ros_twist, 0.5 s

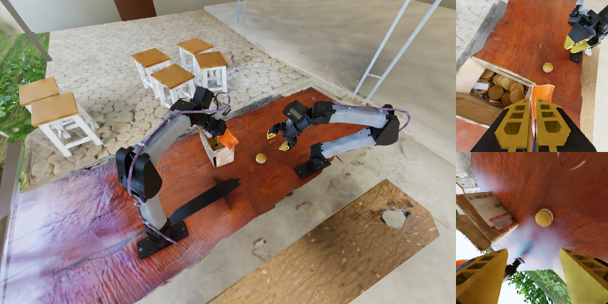R 139 -222 152, 30 47 -83, -67 -51 -54, 71. L 235 9 251, 10 -64 -76, -92 -35 18, 4. Camera -278 237 806, 56 -27 -79, -44 -90 0

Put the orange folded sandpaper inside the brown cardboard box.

right_twist: {linear: {x: 0.000, y: 0.000, z: 0.000}, angular: {x: 0.00, y: 0.00, z: 0.00}}
right_gripper: {position: 0.072}
left_twist: {linear: {x: 0.119, y: -0.010, z: -0.011}, angular: {x: -0.01, y: -0.22, z: -0.50}}
left_gripper: {position: 0.000}
